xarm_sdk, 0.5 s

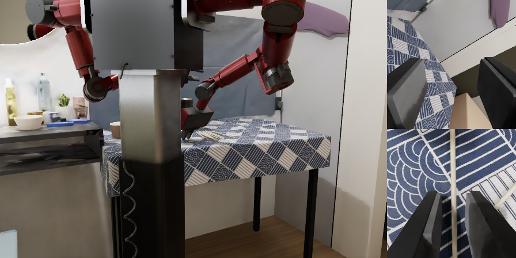R 364 71 24, 19 54 -82, 94 -34 0, 18. L 566 107 286, 81 -57 -14, -23 -53 82, 40. Camera -817 -560 295, 88 44 -18, 45 -89 0
right.set_servo_cartesian([363.5, 70.8, 24.1, -179.7, -34.9, 69.6])
right.set_gripper_position(195)
left.set_servo_cartesian([566.1, 106.9, 286.5, 99.9, -34.0, 48.9])
left.set_gripper_position(441)

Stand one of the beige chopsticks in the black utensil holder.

right.set_servo_cartesian([362.8, 71.4, 19.3, -179.7, -34.8, 69.7])
right.set_gripper_position(182)
left.set_servo_cartesian([566.1, 106.6, 286.5, 99.9, -34.0, 48.9])
left.set_gripper_position(437)
